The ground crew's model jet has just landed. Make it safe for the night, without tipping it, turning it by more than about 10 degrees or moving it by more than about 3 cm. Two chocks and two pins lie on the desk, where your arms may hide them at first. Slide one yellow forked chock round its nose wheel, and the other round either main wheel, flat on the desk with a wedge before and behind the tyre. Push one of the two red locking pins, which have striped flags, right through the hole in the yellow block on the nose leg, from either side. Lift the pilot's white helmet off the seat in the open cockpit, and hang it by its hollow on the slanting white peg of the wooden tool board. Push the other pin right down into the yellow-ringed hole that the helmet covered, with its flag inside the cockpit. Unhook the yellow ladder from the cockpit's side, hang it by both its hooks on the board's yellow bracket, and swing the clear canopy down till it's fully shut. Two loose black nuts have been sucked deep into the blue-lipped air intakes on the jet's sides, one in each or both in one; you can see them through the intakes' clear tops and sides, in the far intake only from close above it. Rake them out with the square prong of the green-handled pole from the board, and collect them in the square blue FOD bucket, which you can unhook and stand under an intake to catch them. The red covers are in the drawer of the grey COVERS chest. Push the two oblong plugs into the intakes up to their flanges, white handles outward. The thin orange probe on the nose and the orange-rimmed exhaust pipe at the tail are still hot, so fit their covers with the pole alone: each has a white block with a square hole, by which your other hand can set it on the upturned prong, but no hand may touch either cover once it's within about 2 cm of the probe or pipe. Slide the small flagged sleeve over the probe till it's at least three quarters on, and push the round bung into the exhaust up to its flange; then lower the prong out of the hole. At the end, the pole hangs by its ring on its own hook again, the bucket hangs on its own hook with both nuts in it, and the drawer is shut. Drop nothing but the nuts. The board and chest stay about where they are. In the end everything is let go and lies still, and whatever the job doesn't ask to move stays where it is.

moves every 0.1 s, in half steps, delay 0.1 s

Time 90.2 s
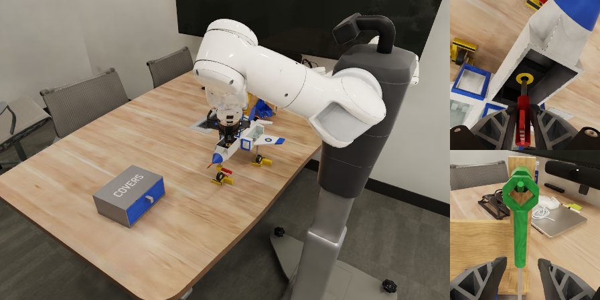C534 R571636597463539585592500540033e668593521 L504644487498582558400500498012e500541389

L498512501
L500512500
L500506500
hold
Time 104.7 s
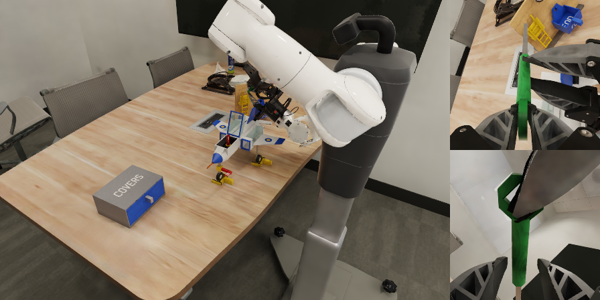C534 R526614527430455555564426521032e643625515 L524610515474566570577559474007e508531408

R538508517479496508500 L478522436515502486494
R532502525478496506500 L480524433514502484494
R529498529479498508500e534482494 L478520434514502484494
R529498529479498508500e533484489 L479520435512502486494
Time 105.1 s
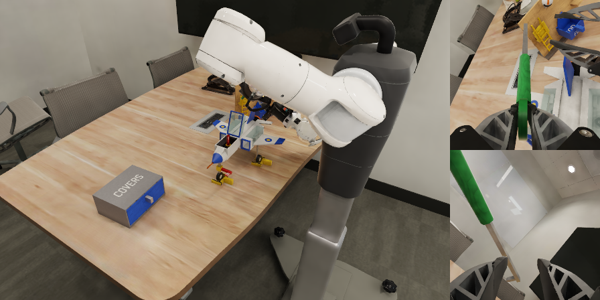C534 R533617530429461559566434536032e650621515 L517611504479559578581555480007e502537391

R530504531477500505500 L479518435513502487494
R530502531479500504500 L477516435515502486494
R519500516488500503500 L488512461506500491494
R519502519488500503500 L486510462506500491494
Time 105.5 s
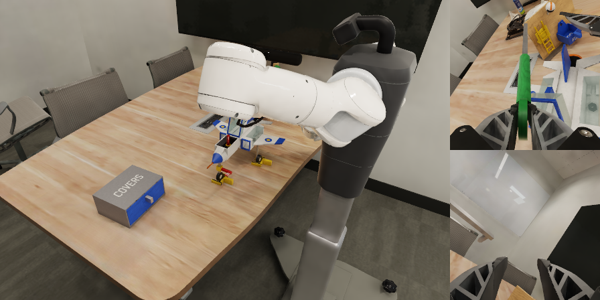C534 R539618536430468564569444547032e657616515 L512614490486551585586548485007e503546366

R525510529480500503500 L479508447513504490494
R530510533479502504500 L472514435513502487494
R520504518489502502500e519486493 L487508463508500493494
R519508519488502500500e520488490 L485506464508500493494
